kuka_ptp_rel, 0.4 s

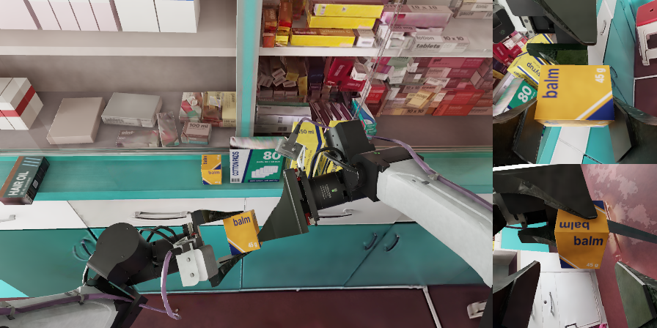R joints 15 93 67 -42 -72 -10, 248 -42 1095, -13 95 -29, 56 -17 -81, 83. L joints -30 81 17 71 45 27, 248 2 1081, 25 -96 8, -81 -26 -52, 64. Camera -8 14 1591, 63 -4 -78, -2 -100 3

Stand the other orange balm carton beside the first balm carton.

R: PTP_REL {A1 2.17, A2 -0.61, A3 -2.28, A4 7.33, A5 1.00, A6 5.97}
R: GRIP(83.6)
L: PTP_REL {A1 0.00, A2 0.00, A3 0.00, A4 0.00, A5 -0.06, A6 0.00}
L: GRIP(59.4)
